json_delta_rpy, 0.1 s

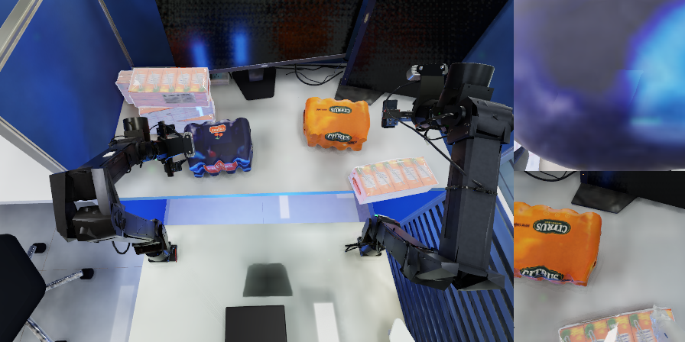R 249 -341 314, 69 -5 -72, -2 -100 6, 87. L 317 263 69, 53 -42 -74, -84 -14 -52, 72. Camera -181 38 828, 47 -2 -88, -3 -100 1

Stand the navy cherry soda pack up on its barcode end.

{"left": {"position": {"x": 3.4, "y": -7.7, "z": 0.2}, "rotation": {"roll": 0.0, "pitch": -0.1, "yaw": -1.5}, "grip": 0.82}}
